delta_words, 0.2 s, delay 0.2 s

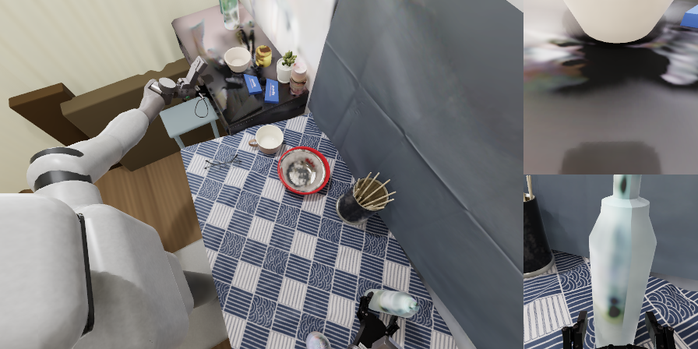R 332 769 -65, 65 31 69, 73 0 -68, 70. L -191 873 789, 70 55 47, 56 -1 -83, 42. Camera 849, 0 92 40, 100 0 0

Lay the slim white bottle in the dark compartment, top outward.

R right 8 down 2 away 8 tipaway 0 L right 5 away 5 tipaway 0 close 42
